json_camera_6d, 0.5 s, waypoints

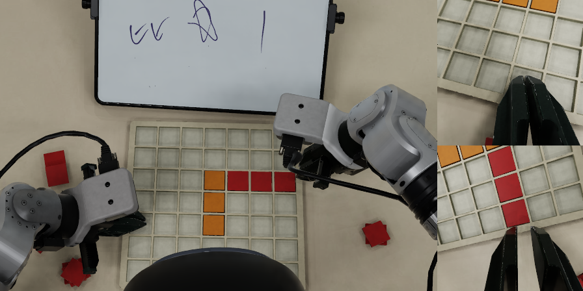R 104 28 889, -46 33 83, 25 -84 48, 12. L -98 92 883, 68 13 72, 23 90 -37, 2. Camera 864, 2 -39 -92
{"right": {"position": [0.104, 0.028, 0.889], "rotation": [-0.855, -0.421, -0.302, 0.246, -0.844, 0.477], "gripper": 0.012}, "left": {"position": [-0.098, 0.092, 0.883], "rotation": [0.697, -0.416, -0.584, 0.226, 0.901, -0.371], "gripper": 0.002}}

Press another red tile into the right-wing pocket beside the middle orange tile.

{"right": {"position": [0.136, 0.019, 0.890], "rotation": [-0.650, -0.693, -0.313, 0.580, -0.718, 0.385], "gripper": 0.029}, "left": {"position": [-0.097, 0.096, 0.884], "rotation": [0.700, -0.427, -0.573, 0.228, 0.894, -0.386], "gripper": 0.002}}
